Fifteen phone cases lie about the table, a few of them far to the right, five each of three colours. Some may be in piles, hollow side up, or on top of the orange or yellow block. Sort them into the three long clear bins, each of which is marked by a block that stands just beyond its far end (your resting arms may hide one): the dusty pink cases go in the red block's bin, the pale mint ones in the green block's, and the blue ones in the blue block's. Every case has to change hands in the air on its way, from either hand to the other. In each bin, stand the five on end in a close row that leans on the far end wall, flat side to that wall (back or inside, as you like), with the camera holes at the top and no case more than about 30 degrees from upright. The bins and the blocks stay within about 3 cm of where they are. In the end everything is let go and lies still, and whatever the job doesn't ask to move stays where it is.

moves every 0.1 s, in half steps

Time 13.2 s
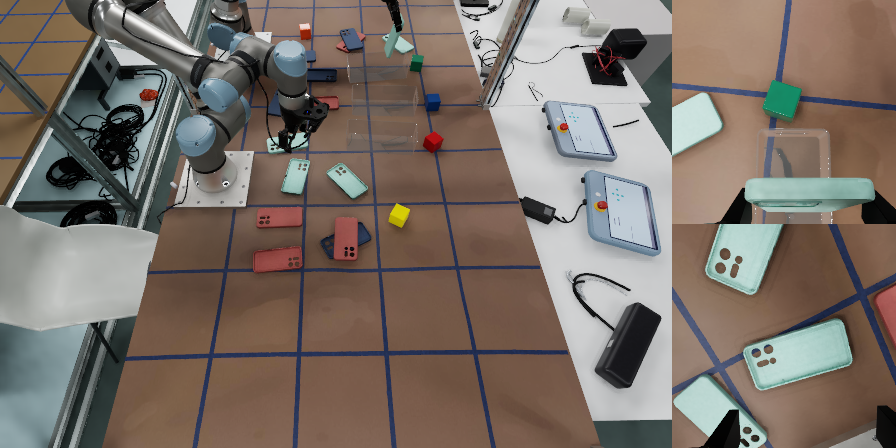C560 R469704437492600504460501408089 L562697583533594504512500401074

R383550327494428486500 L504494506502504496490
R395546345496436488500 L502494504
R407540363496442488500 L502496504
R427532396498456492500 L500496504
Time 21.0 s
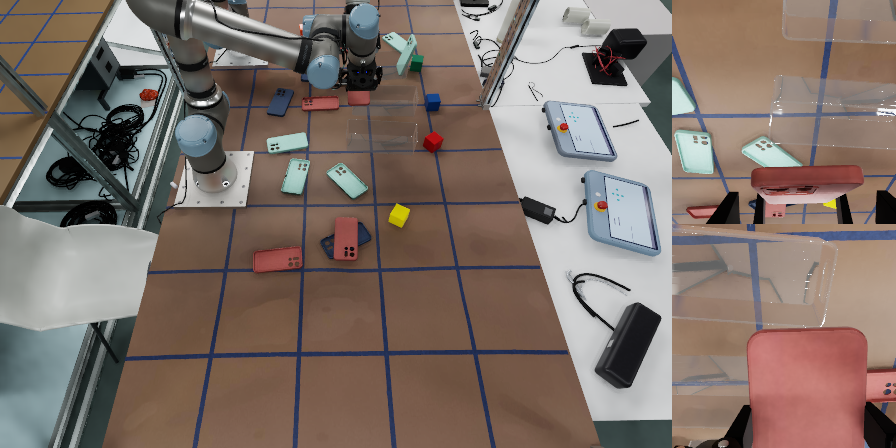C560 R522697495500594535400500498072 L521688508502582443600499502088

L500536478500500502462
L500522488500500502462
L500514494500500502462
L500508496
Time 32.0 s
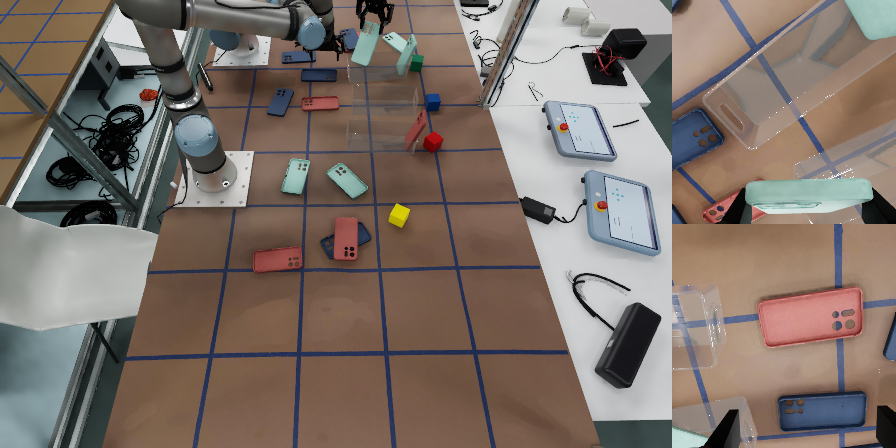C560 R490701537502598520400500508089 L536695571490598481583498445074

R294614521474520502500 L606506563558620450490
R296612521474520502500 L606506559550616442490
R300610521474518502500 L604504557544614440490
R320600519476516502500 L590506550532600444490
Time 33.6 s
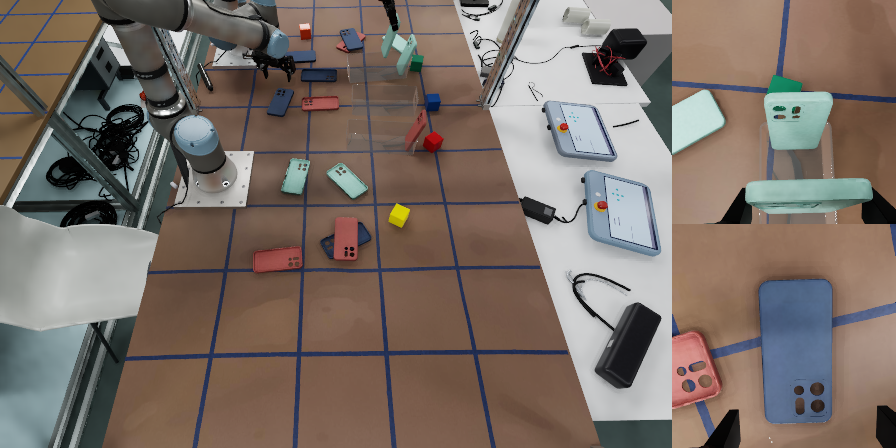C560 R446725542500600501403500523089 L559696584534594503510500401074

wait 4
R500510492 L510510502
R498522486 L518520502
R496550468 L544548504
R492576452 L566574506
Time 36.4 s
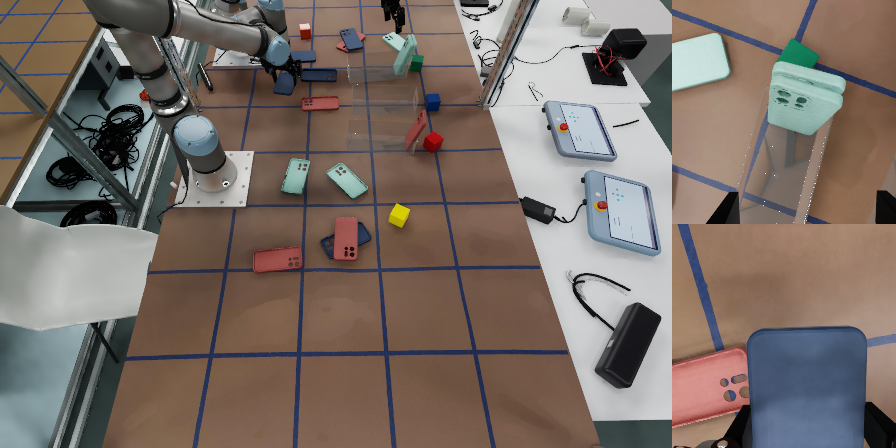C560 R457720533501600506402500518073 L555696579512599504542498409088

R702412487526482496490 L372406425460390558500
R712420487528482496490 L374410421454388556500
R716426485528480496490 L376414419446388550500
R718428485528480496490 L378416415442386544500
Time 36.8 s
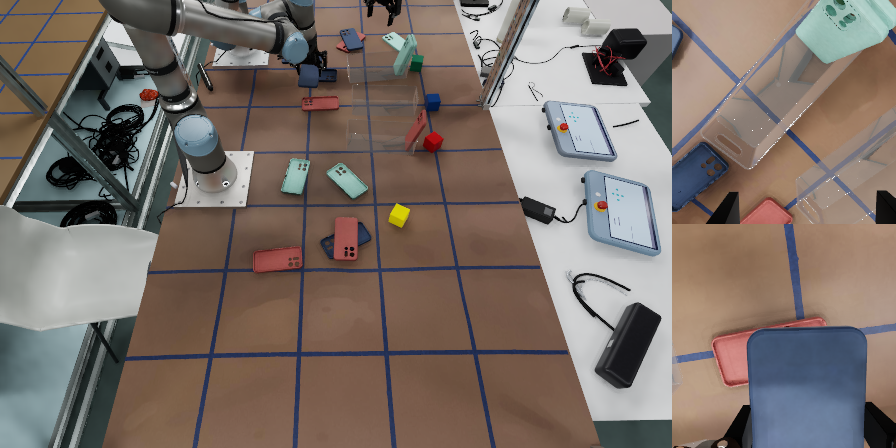C560 R481710532501599517401500511073 L540685569491598485579498438088

R714432485528480496490 L384424413438390536500
R710434485526482498490 L385434409434392530500
R688440487524484498490 L402454411440404520500
R668448487522486498490 L416472414446416514500
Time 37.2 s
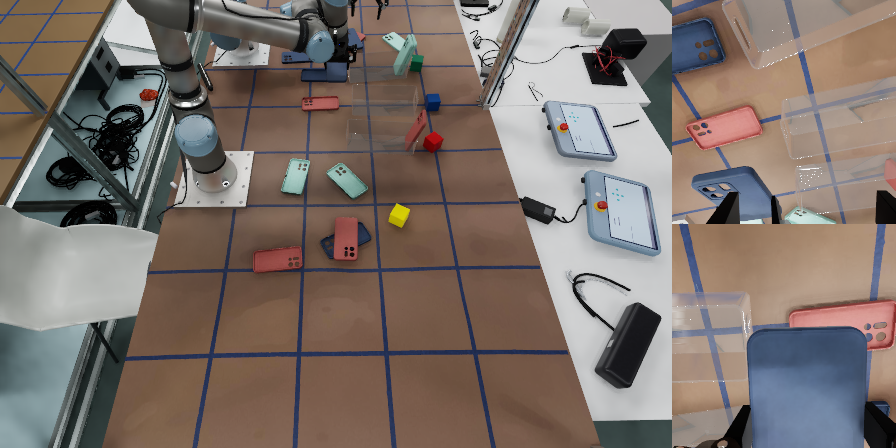C560 R506702531501596528400500503073 L527678558492589456598499479088

R630458489516488498490 L440492430462440508500
R598470491512492500490 L458508444474460504500
R562480494508494500490 L474510464484478502500
R538488496 L486510478492488502500
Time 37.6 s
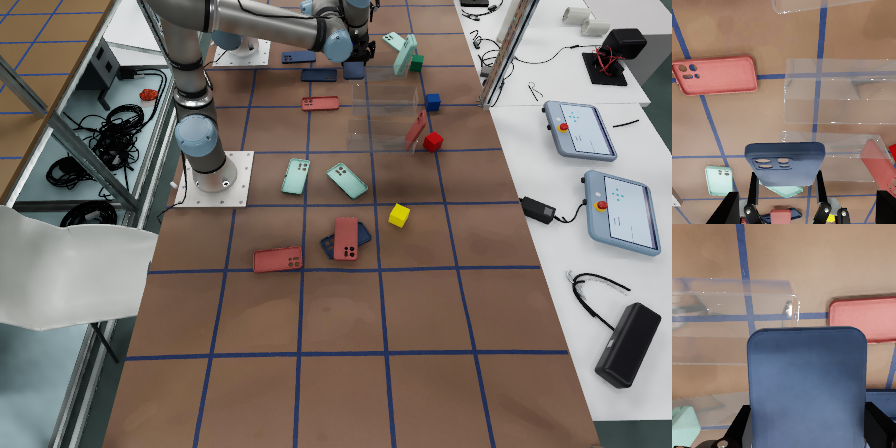C560 R518698530500594533400500499073 L522677552500583444600500499088

R520492498 L492506486496494502500
R510496498 L494502492
R506498500 L496502496
R504498500
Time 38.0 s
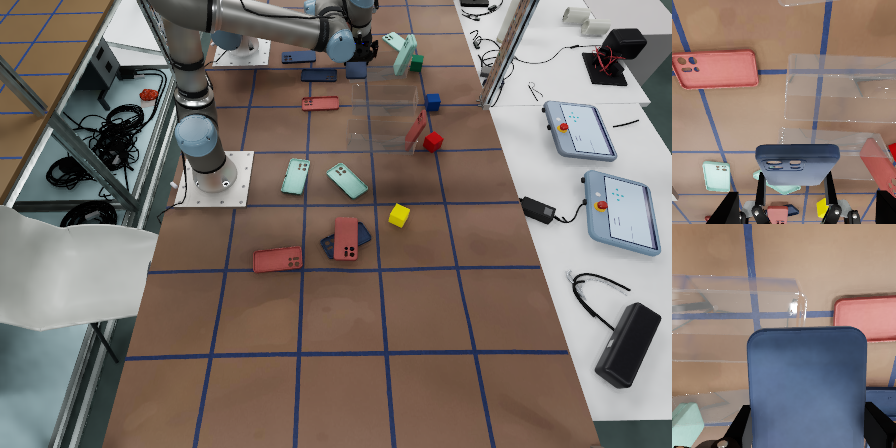C560 R520697530499594534400500498073 L521678550501582443600500502088

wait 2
L498508492
L498518486
L498542472
L498564458
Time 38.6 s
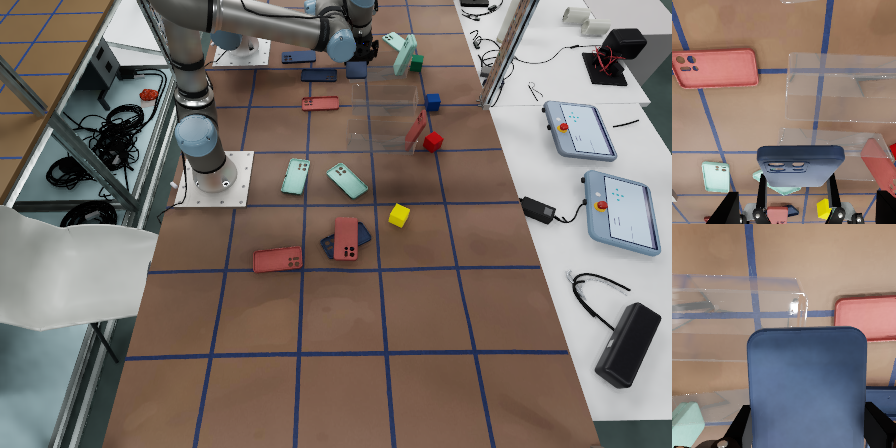C560 R521697530499594534400500498073 L521680549501582443600500502088

L498574454
L498578452
L498564460
L498552468
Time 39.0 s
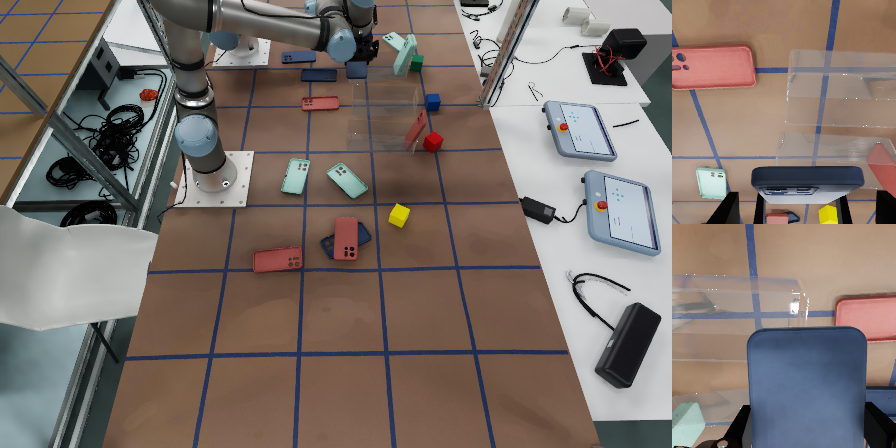C560 R521697530499594534400500498073 L520687544501582443600500502088

L498534480500500500462
L498522488500500500462
L498514494500500500462
L500508498
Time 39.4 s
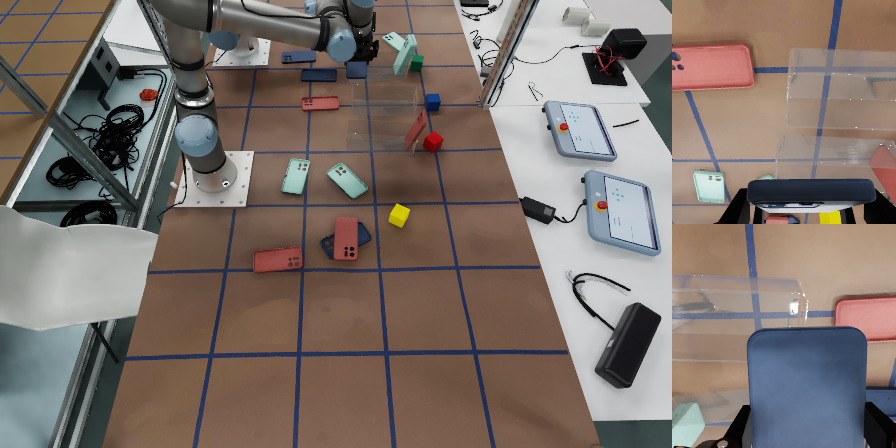C560 R521697530499594534400500498073 L520691542501582443600500502076

R500500500500500500516 L498506498500500500474
R500500500500500498516 L498506498500500502477
R500486496500500498516 L500506510500500502477
R502474492500500498516 L502508524500500502477
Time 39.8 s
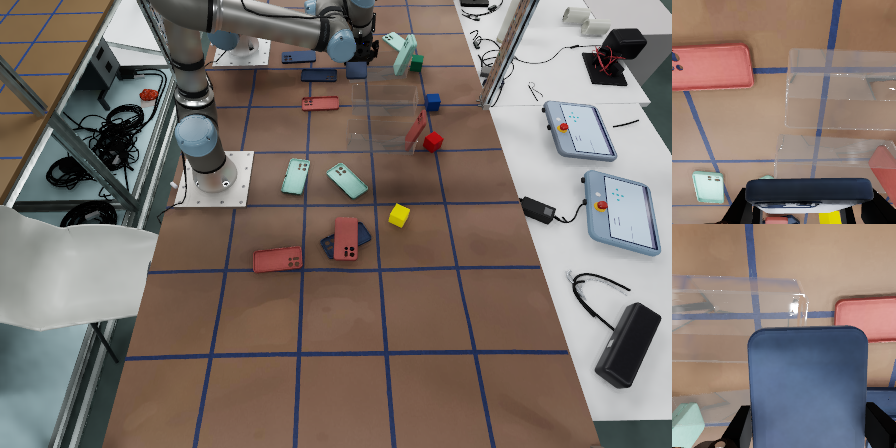C560 R521697529499594534400500498082 L520691542501582443600500502073

R500444468498498500513 L520512550508514500490
R498418446498496500500 L538514572516528500490
R491442398492484500500 L566514552532558496490
R485476358488474498500 L586512524548582492490
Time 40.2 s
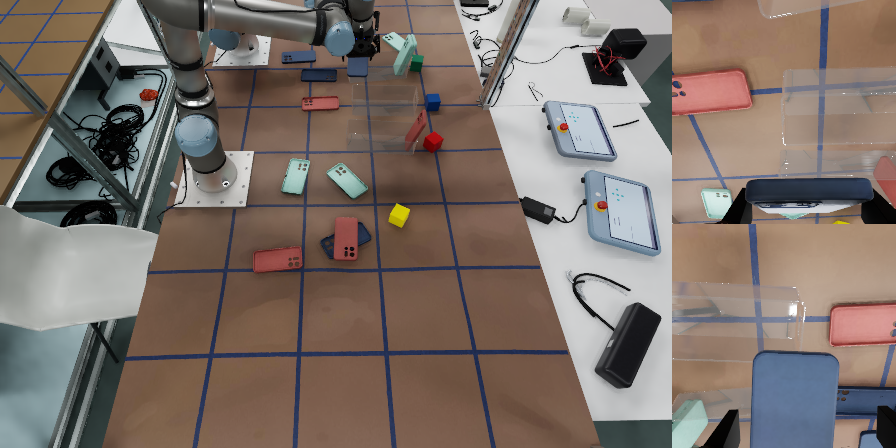C560 R521690523499594533400500496089 L524693548496586448600499491073

R479522326482466498500 L600512491558602484490
R475558308480460496500 L608510463564614476490
R471580300478458496500 L614508447564620468490
R471592296476456496500 L618508439562624460490
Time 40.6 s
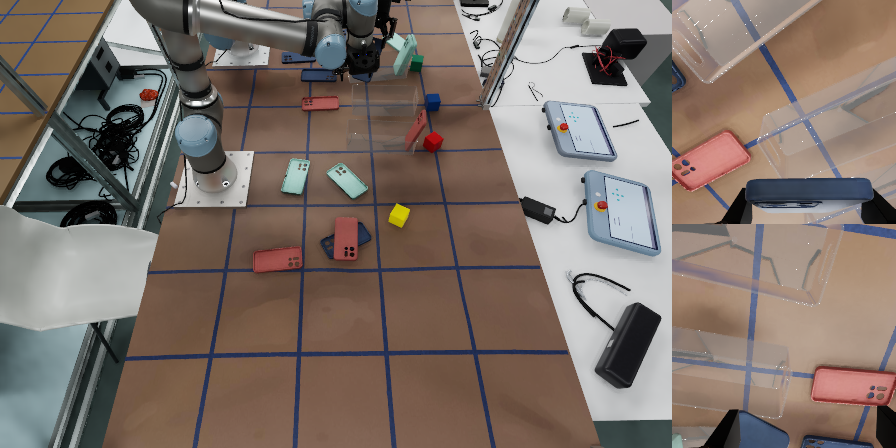C560 R518695501496597525402501480089 L537694545488596476585498448073

R469598294476454494500 L620506433556624452490
R471600294476454492500 L622506431552626444490
R471602294478454492500 L622506429542622438490
R471602294478454490500 L620504429534620436490
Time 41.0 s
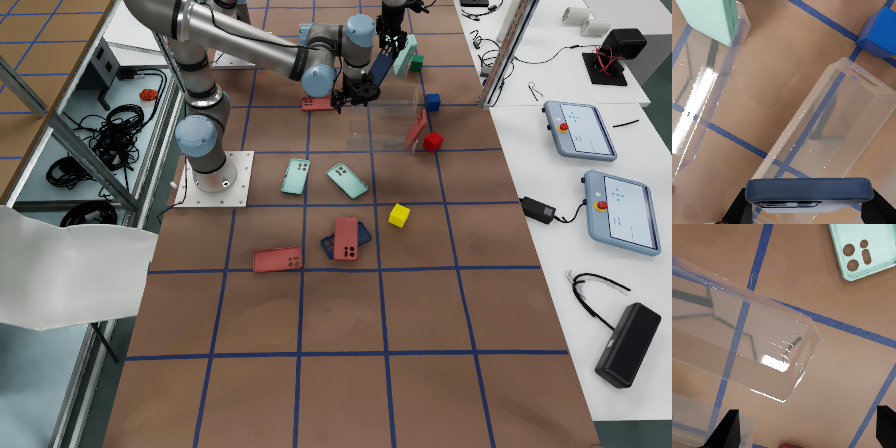C560 R515707477495599514407501462089 L551695538504600500547498412073

R471600298478456490500 L608504435526608440490
R471598302480456490500 L596502441518596444490
R473588322482460490500 L572504456512574458490
R477578342484464490500 L554504466508556468490
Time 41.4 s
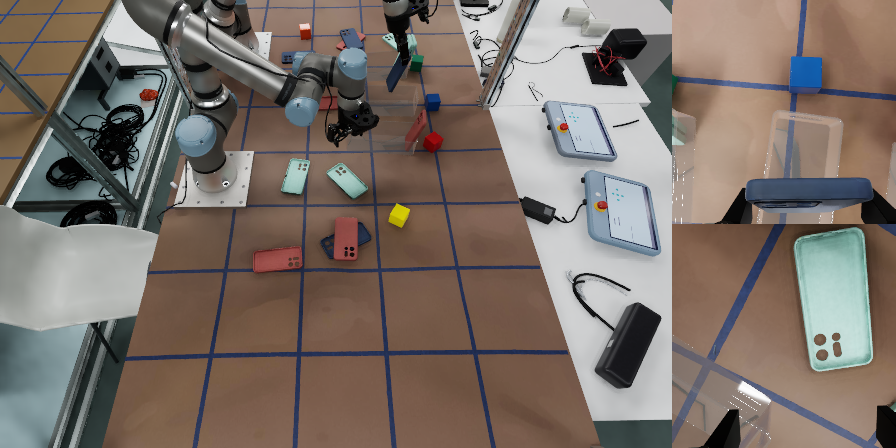C560 R512719453497600506416501446089 L563695531528596501508499400073

R481560378488472492500 L532504480504534480490
R485544408490480494500 L518504488502520488490
R490528442494488496500 L510504494502510494490
R494518466496492498500 L504504496500506498490
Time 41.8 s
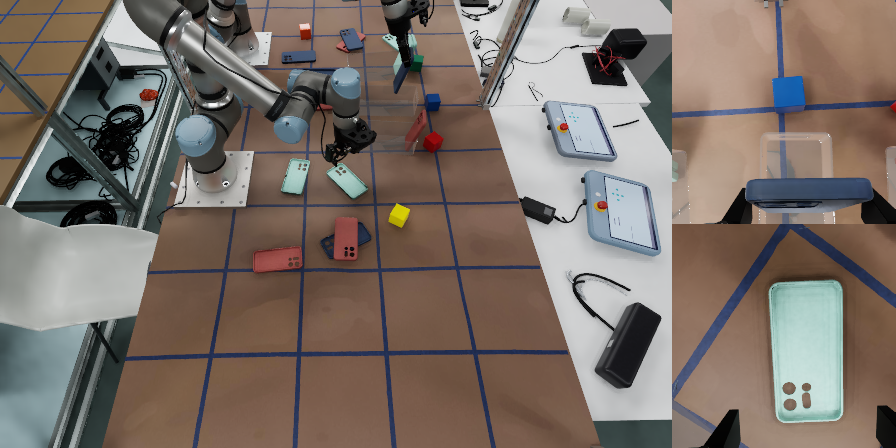C560 R510725441500600501421501438089 L566695529534594499497500400073

R496510482 L502504498
R498506492 L500504500
R498502496 L500504500
hold
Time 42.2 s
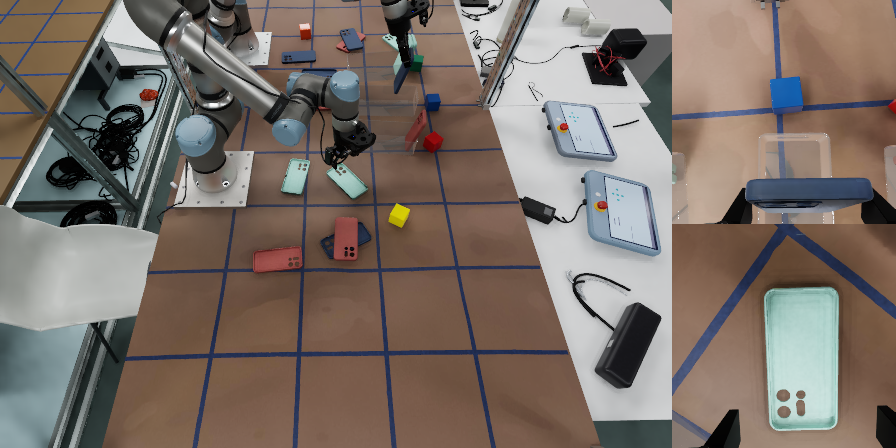C560 R510726439500600500422501437089 L566695528534594498495500400073

hold
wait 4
R502510494 L510514500
R506520490 L518524500
R516548476 L542550500
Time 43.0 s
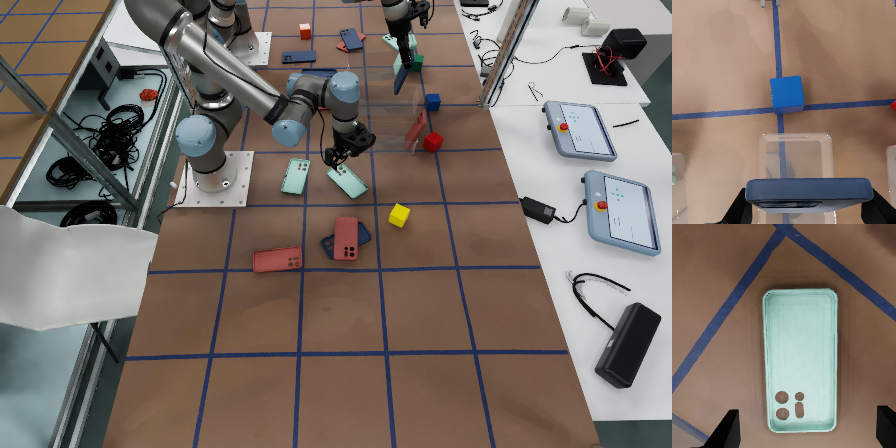C560 R510726439500600500423501437089 L567697529534594498495500400073

R524574466 L564572498
R526592464 L574588498
R524604466 L578598498
R518598474 L568594498
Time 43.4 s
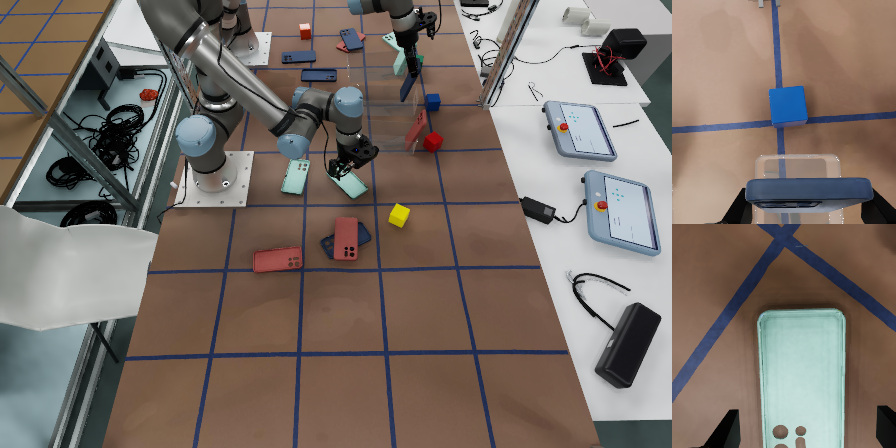C560 R513737434500600500422500437089 L575707528534594498495500400073

R512590482 L558586498
R506570490 L542568498
R504552496 L528550498
R502534498500500500462 L518532498
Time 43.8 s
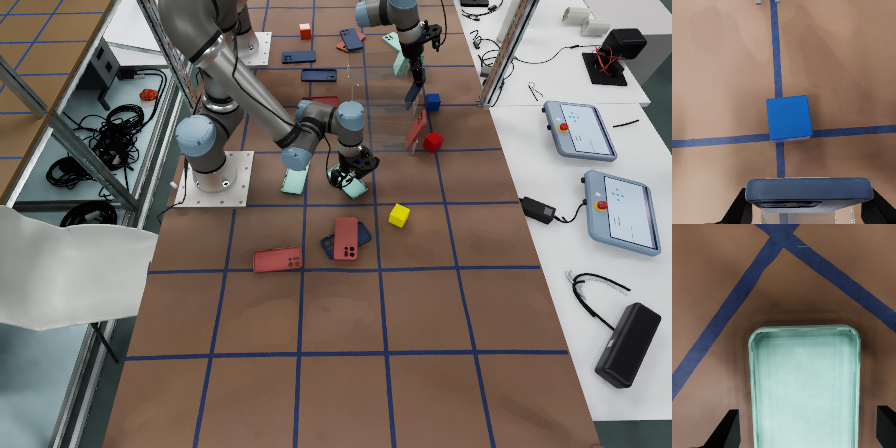C560 R514745433500600500422500437089 L581716528534594498495500400073

R502520500500500500462 L510518498
R500510500500500500462 L506508498500500498515
R500506500 L504502500500500498515
R500490500500500500476 L496488500502500498515
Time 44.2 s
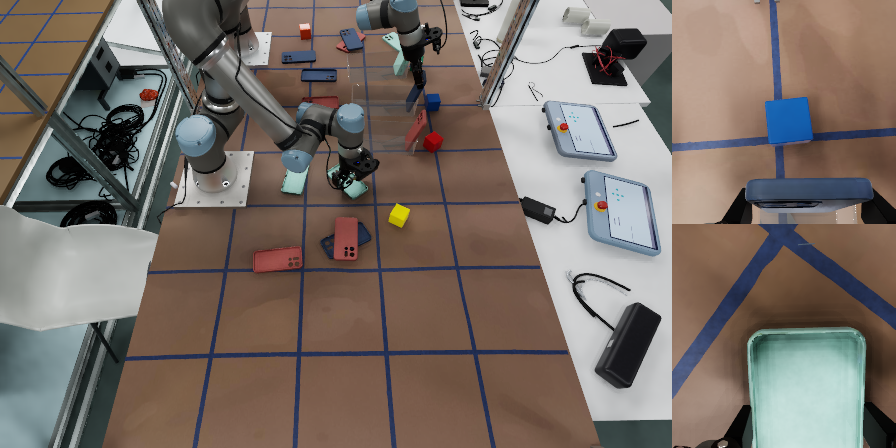C560 R514747433500600500422500437073 L582718528534594498495500400073

R500476500500500500478 L488476500502500500515
R500434500500500502478 L466442502502498500513
R502396500500500500478 L446408500500498502500
R504356524502506502490 L414384514498476514500
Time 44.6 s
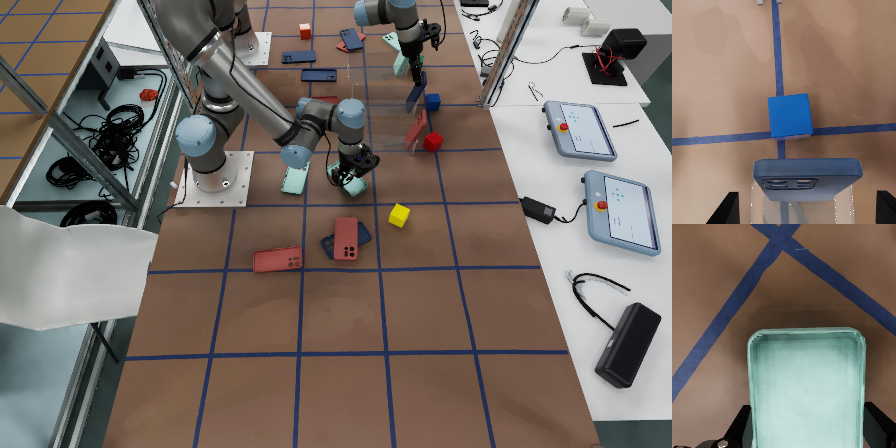C560 R514743433500600500422500437073 L580714528534594499495501400088

R504330550504510502490 L390368529498456526500
R507340600508520506490 L372376545494430540500
R509360644512528508490 L364384559490410552500
R511388680516536510490 L360394565482396558500
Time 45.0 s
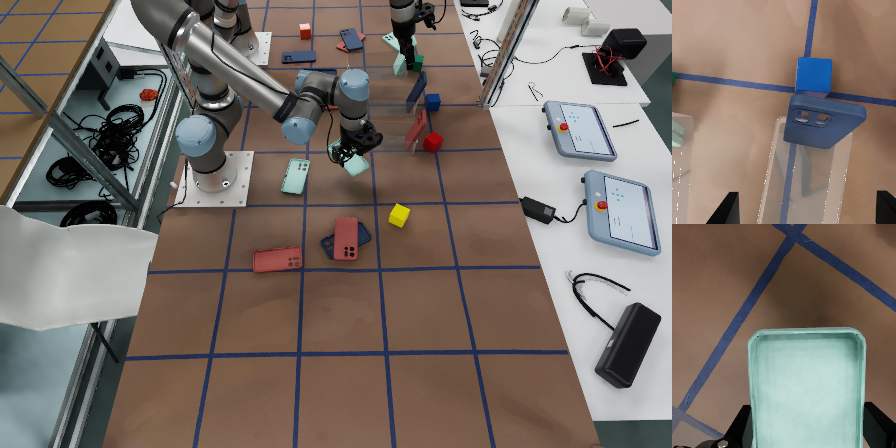C560 R515722443498600503418500443073 L564699533519598503521499402088

R513410704518540510490 L360402571476386562500
R513426718520542510490 L360408573466382560500
R513434726520544510490 L362410571460380558500
R513438728522544510490 L362412569452378552500
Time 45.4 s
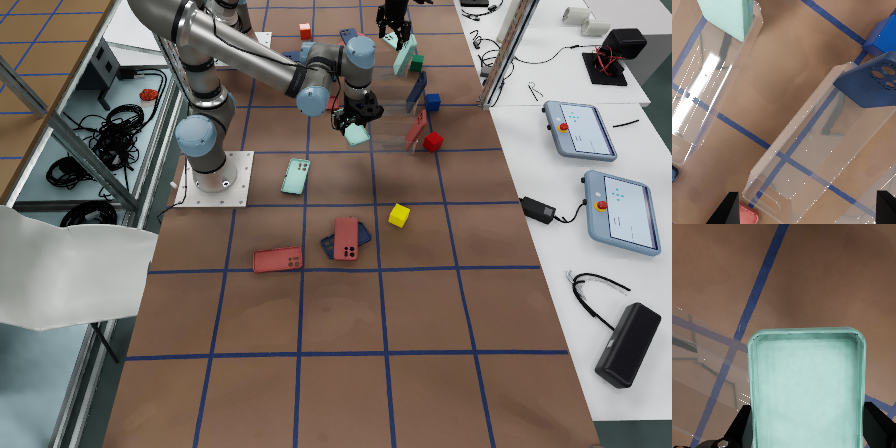C560 R517713468495599512409501458073 L548688542494600493564499423088

R513442730522544510490 L362418567446378548500
R513442730522544510490 L366424561440380538500
R513442730522544508490 L370432555436382532500
R513444728522544506490 L384450539440394522500
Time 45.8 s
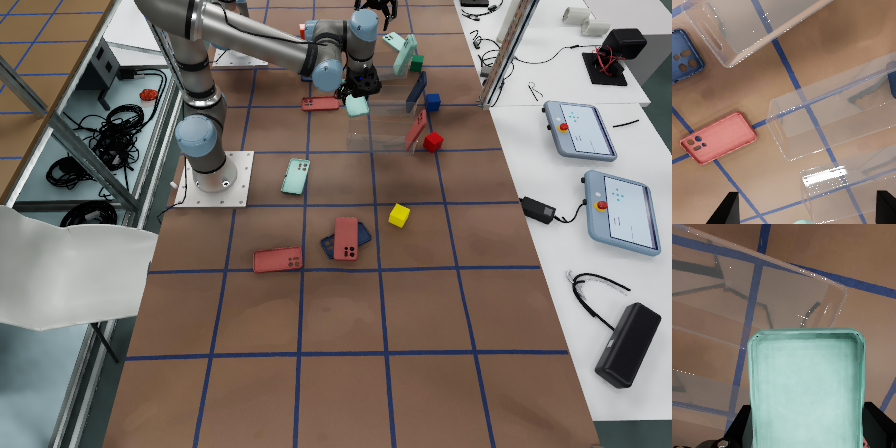C560 R519706495495598522403500475073 L532679549487593465593499464088

R513444724522542506490 L398468527444404514500
R513450702522538504490 L424490508458430508500
R511456680520534502490 L448506496470450504500
R509466640516526502490 L468510492482472502500
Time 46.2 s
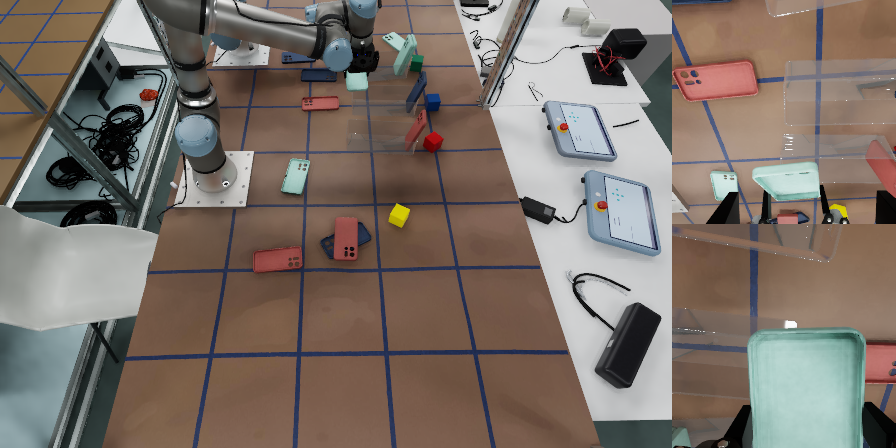C560 R520700519498595531400500491073 L522677551498584445600500496088

R507474606512520502490 L482508492490484500500
R504482568506512500490 L490504496496492500500
R504490542504508500490 L496500498
R502494522
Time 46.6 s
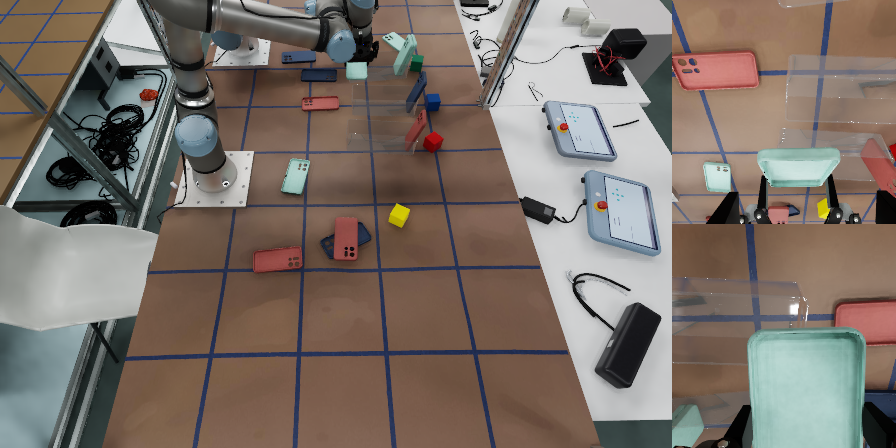C560 R521697529499594534400500498073 L521679551500582443600500501088

R502498512
R502498508
R502498504
R502500504
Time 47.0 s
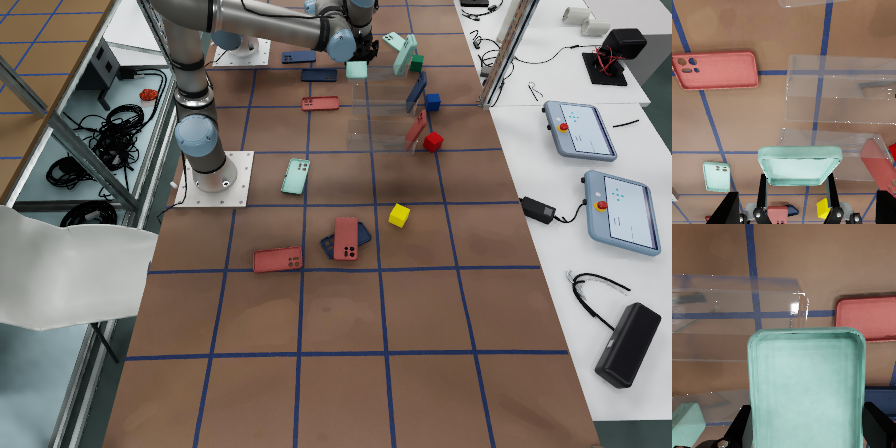C560 R521697530500594534400500499073 L521678551501582443600500502088

hold
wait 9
L500510494
L500520488
L500546472
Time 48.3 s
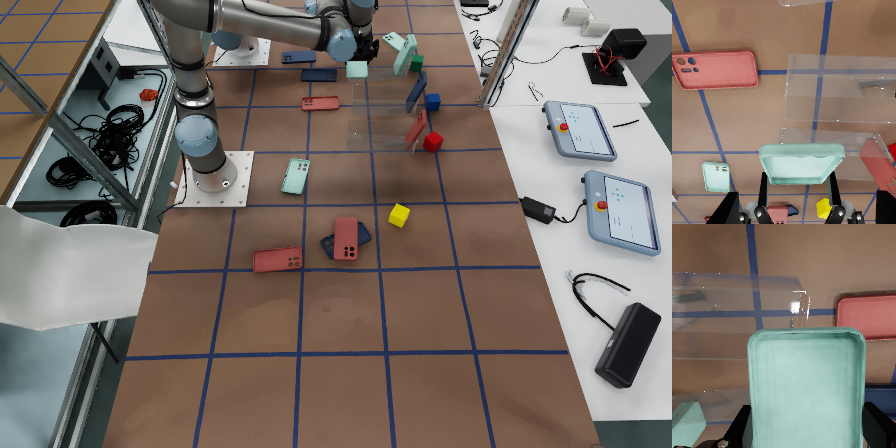C560 R521697530500594534400500499073 L521678550501582443600500502088

L500568460
L502576454
L502578452
L502566460
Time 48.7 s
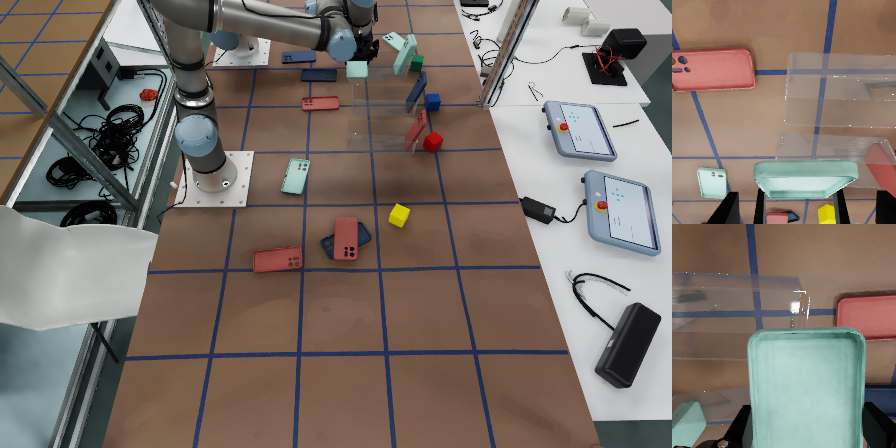C560 R521697530500594534400500499073 L521687545501582443600500502088

L500552468
L500534480500502500462
L500520488500502500462
L500512494500502500462
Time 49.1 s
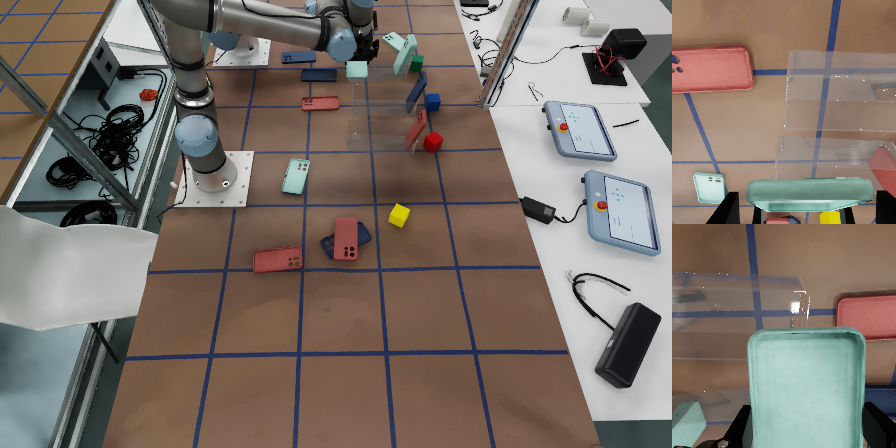C560 R521697530500594534400500499073 L521692542501582443600500501082

L500506496
R500500500500500500516 L500504498500500500474
R500498500500500500516 L500504498500500500476
R500486496500500500516 L502504512500500500476
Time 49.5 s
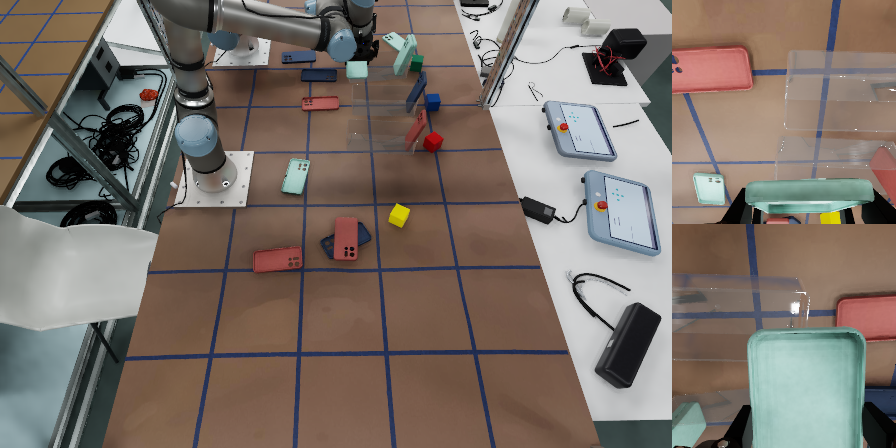C560 R521697530500594534400500499074 L521692542501582443600500501074

R500474492500500500516 L504506524500500502476
R496444474500500500513 L514508558504508502490
R492418456 L524512590510516502490
R466438416494502500500 L545512608526542498490
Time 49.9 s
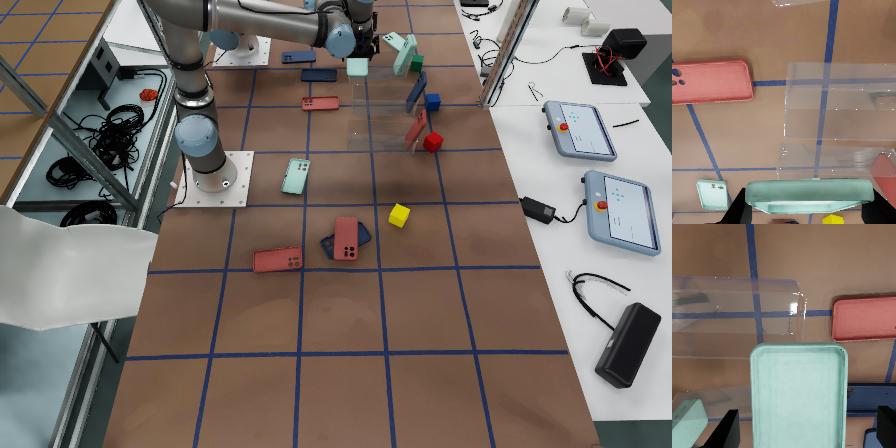C560 R521693528500594534400500499089 L522693546499583444600500499074

R441466380488506500500 L563512618542566494490
R417510354484508500500 L575510612556588486490
R401546339480510500500 L583510604564604480490
R391568333480510500500 L587508596566612472490
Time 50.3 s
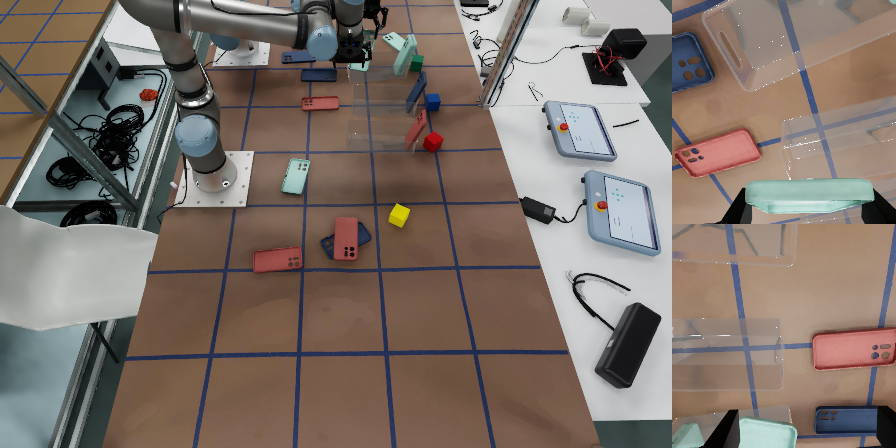C560 R512691511500596529400500502089 L530695561489593465594498466074

R387580331480510500500 L590506590566616466490
R385586331478512500500 L592506587562618456490
R385588331478512502500 L594504585558618450490
R383590331478512502500 L596502581550616444490
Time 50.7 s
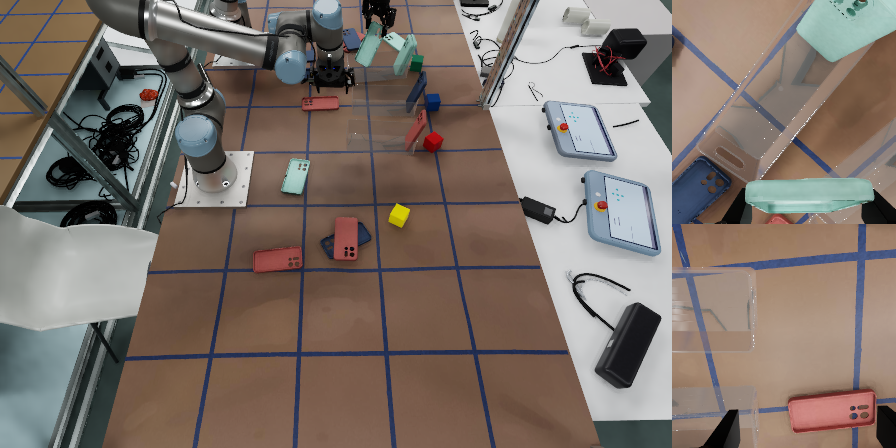C560 R498701491501598520400500506089 L541696572497600495566498425074

R383590331478512502500 L594502577542612440490
R383590331478512502500 L582502568532600444490
R383590331480510502500 L572498558524588446490
R387588335480510502500 L554498546516568458490
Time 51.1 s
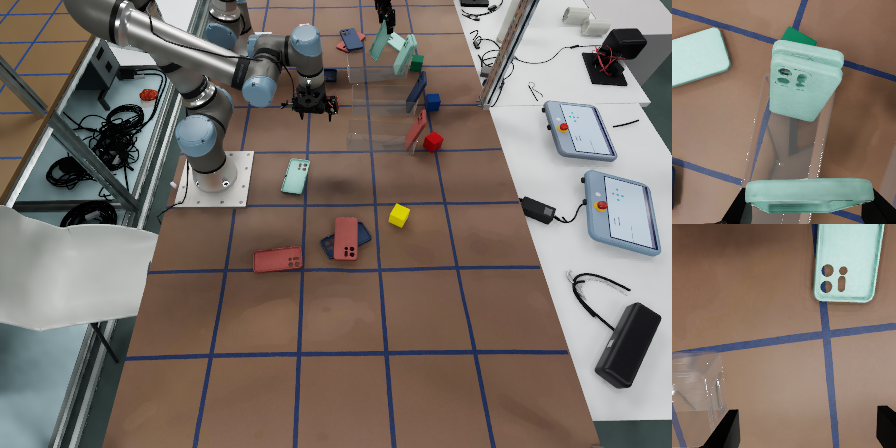C560 R484711470501599511401500511089 L552697580521598505528499404074

R389588339480510502500 L540498536510550468490
R401578357482510502500 L524498524506532480490
R411570374484508502500 L514498514504518488490
R431552404488506502500 L508498508502510494490
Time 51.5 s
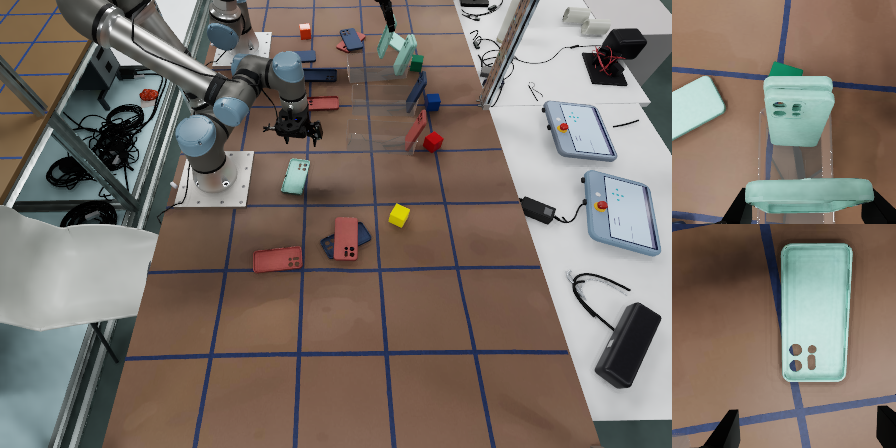C560 R474720454501600504401500515089 L555697583531595504512500401074

R448540428490504502500 L504498504
R468526454494504502500 L502498502
R480516472
R490508486
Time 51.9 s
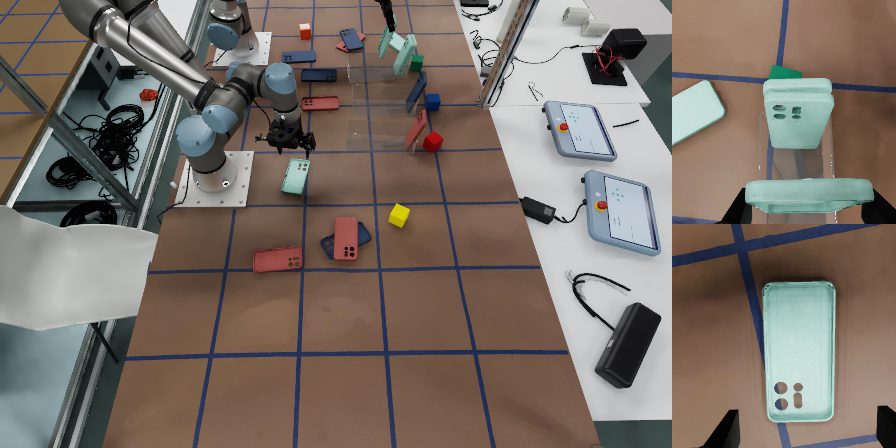C560 R468725446500600501401500517089 L555697583532595504510501401074

R496504492
R498502496
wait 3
R498510494 L510510502
R498522486 L518522502
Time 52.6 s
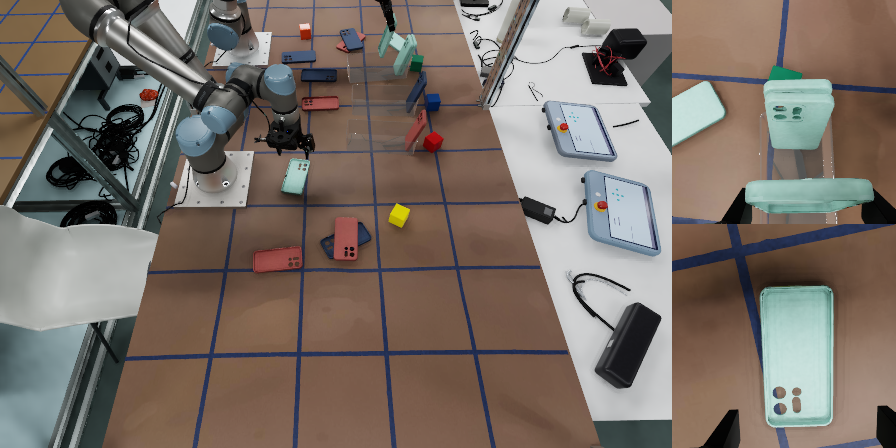C560 R467725445500600500401500517089 L556697584532595504510501401074

R496550472 L542550506
R494578458 L562578508
R492596456 L574594508
R492606458 L578604508
